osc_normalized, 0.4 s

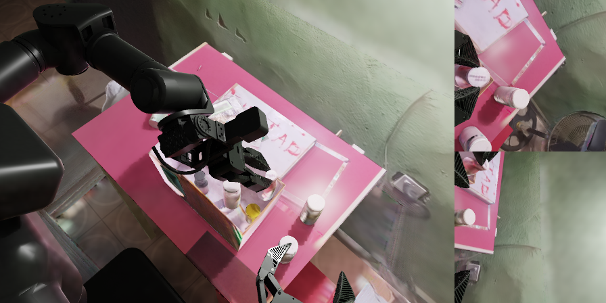R 377 -327 241, 92 28 -27, 28 -96 -4, 95. L 452 -141 169, 52 -39 -76, -62 -79 -1, 25. Camera 150 -336 876, 34 37 -86, 72 -70 -1

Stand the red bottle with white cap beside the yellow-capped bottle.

[0.000, 0.000, 0.000, 0.000, 0.000, 0.000, -1.00, -0.007, 0.002, -0.288, -0.004, -0.001, 0.001, 1.00]
